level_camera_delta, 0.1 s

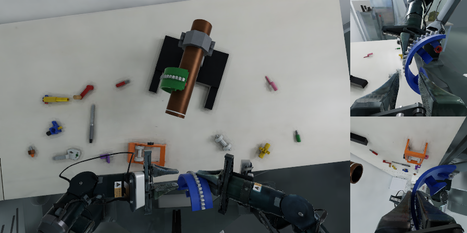R 69 510 -157, -85 51 17, -5 23 -97, 9. L -10 495 -161, 96 27 2, 2 1 -100, 35. Camera 696, -1 100 2, 100 1 0

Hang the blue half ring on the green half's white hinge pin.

R500500500500500500491 L512503504501499499499
